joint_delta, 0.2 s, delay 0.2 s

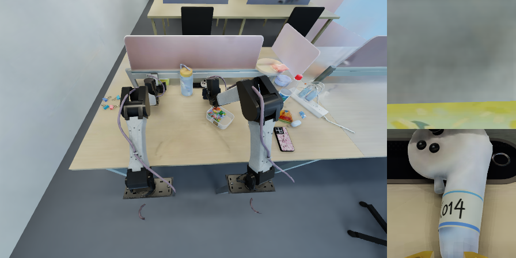R joints 18 128 76 21 16 9, 565 -94 49, 86 -1 -50, -1 -100 0, 14. L joints 4 153 101 40 4 0, 686 267 29, 98 0 -21, 0 -100 1, 73. Camera -52 43 586, 52 -4 -86, -4 -100 2

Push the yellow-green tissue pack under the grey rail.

R501499501485505504500 L501484474511500500520
